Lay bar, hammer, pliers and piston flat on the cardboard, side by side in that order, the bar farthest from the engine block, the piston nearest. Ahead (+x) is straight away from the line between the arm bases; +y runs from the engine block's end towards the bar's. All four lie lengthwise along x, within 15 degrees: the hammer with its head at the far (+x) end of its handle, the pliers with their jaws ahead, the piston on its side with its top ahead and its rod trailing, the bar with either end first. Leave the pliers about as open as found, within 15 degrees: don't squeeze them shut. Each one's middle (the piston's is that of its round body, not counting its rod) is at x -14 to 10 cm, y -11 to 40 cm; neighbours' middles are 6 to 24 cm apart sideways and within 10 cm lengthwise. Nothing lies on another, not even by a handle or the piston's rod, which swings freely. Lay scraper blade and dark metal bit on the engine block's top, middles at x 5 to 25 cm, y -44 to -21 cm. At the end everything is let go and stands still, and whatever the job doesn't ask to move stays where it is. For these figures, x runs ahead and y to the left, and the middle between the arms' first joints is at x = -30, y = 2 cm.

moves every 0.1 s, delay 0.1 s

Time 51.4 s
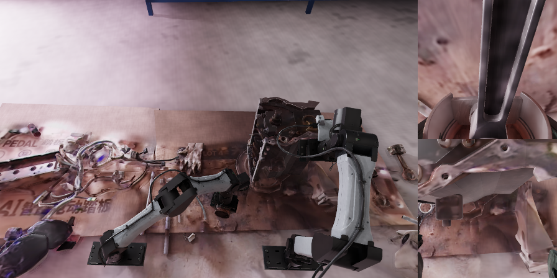C555 R582668352502589546600500497098 L507769334491598480595502468071

L485464516504554494490
L491469521504558494490
L500469526504560494490
L504469527504561495490
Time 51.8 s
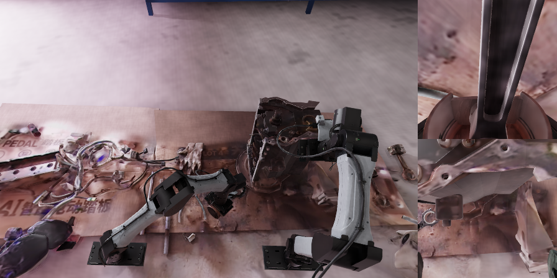C555 R582668352502589546600500497098 L499767334483597485566500425071

L509469528503562495490
L515470530503562496490
L518475530502562496490
L517482528502562498490
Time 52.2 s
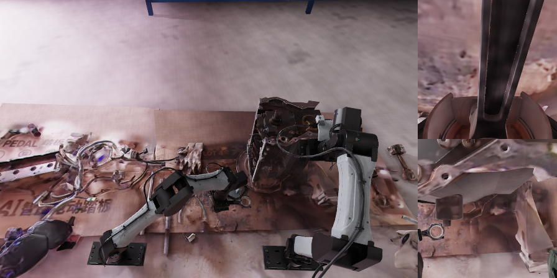C555 R582668352502589546600500497098 L499764342480598498512500401071

L515487527502562501490
L517489526502562501490
L523487529503562500490
L528483530503563498490
